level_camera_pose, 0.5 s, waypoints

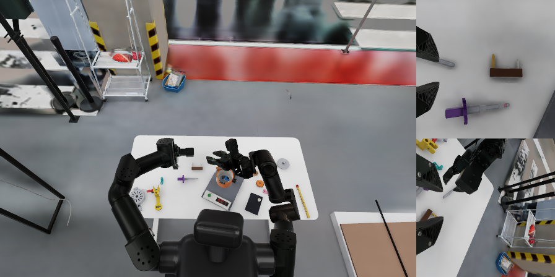R 37 1064 613, -60 56 57, 76 18 63, 40. L -167 1289 681, 6 98 18, 5 18 -98, 33. Camera 1399, 2 83 56, 100 -2 0
R509766403440556557576518563040 L458822420506598518505518402033

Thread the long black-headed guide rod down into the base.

R503762406447560559578509562040 L444827427495598518490518402034
